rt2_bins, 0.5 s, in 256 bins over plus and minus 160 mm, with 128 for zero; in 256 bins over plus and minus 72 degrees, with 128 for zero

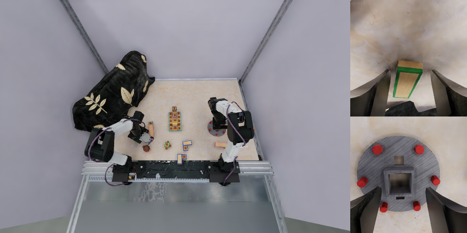R 281 -306 46, -12 -45 -88, -98 18 5, 65. L 228 283 15, 1 0 -100, -87 49 -1, 57. Camera -150 -21 979, 48 2 -88, 1 -100 -2

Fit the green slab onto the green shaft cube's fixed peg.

0 128 128 128 128 128 128 62 129 128 128 128 128 128 85
